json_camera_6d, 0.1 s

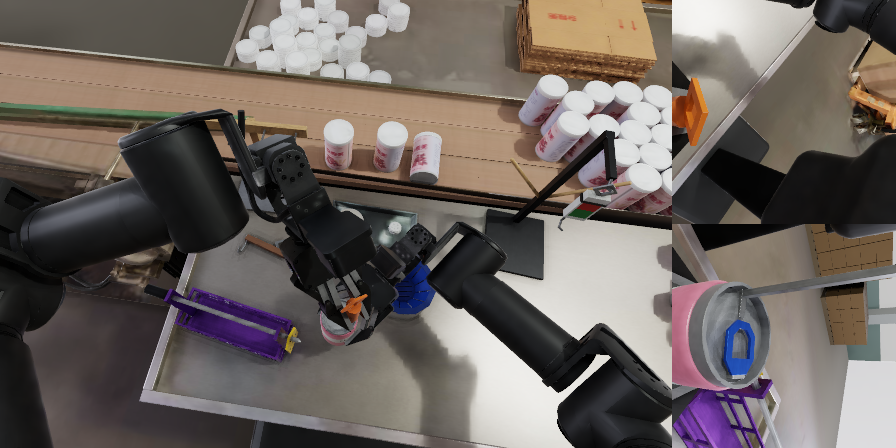R 1 182 660, -70 72 4, -67 -67 33, 63. L 20 111 468, 38 83 41, -83 50 -23, 18. Camera 785, 0 -43 -90
{"right": {"position": [0.001, 0.182, 0.660], "rotation": [-0.259, -0.203, -0.944, -0.669, -0.667, 0.327], "gripper": 0.063}, "left": {"position": [0.020, 0.111, 0.468], "rotation": [0.400, 0.254, -0.881, -0.834, 0.499, -0.235], "gripper": 0.018}}

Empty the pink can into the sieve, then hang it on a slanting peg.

{"right": {"position": [0.000, 0.182, 0.660], "rotation": [-0.259, -0.201, -0.945, -0.670, -0.667, 0.326], "gripper": 0.022}, "left": {"position": [0.016, 0.109, 0.472], "rotation": [0.402, 0.251, -0.880, -0.833, 0.499, -0.238], "gripper": 0.000}}
